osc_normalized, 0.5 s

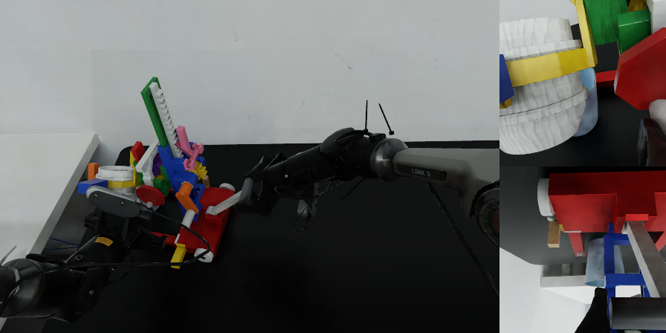R 403 51 146, 20 75 -63, -97 26 0, 68. L 367 251 137, 87 -13 -48, -25 -95 -20, 12. Camera 20 25 635, 68 3 -73, -1 -100 -4

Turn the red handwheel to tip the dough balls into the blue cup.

[-0.001, 0.009, -0.003, 0.000, 0.000, 0.000, 0.47, 0.022, 0.006, 0.017, -0.001, -0.013, 0.003, 0.85]
